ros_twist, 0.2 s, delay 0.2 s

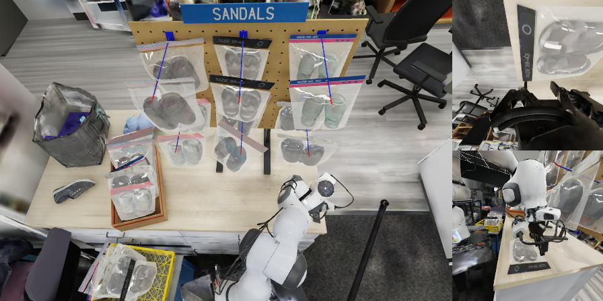R 366 -520 86, 29 -18 -94, 42 91 -5, 62. Camera 10 -1 1447, 48 -12 -87, -35 -94 -6

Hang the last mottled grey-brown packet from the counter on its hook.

twist: {linear: {x: -0.008, y: -0.023, z: -0.014}, angular: {x: 0.05, y: -0.02, z: -0.03}}
gripper: {position: 0.063}
